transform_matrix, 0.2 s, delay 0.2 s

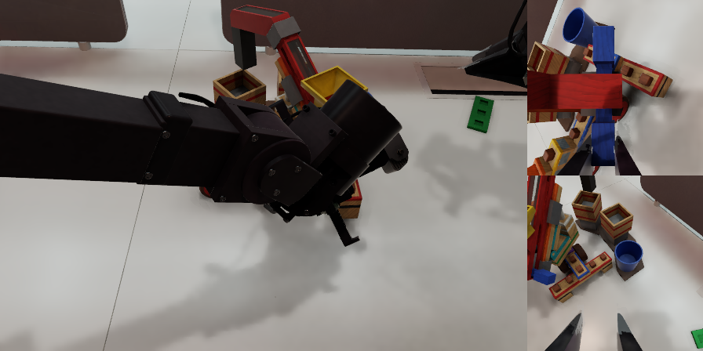R 391 -230 231, 45 64 -62, 81 -58 -2, 26. L 308 -35 129, 72 -21 -67, -67 -45 -58, 16. Camera -74 40 533, 68 -2 -74, 0 -100 2
right matrix: 0.374 0.812 0.449 0.391 0.499 -0.584 0.640 -0.230 0.781 -0.016 -0.624 0.231; gripper: 0.026
left matrix: 0.183 -0.674 0.716 0.308 -0.867 -0.454 -0.205 -0.035 0.463 -0.583 -0.667 0.129; gripper: 0.016

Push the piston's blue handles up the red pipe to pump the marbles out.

right matrix: 0.375 0.811 0.448 0.391 0.500 -0.584 0.640 -0.230 0.781 -0.016 -0.624 0.231; gripper: 0.027
left matrix: 0.251 -0.641 0.725 0.308 -0.853 -0.501 -0.148 -0.041 0.458 -0.581 -0.672 0.127; gripper: 0.000
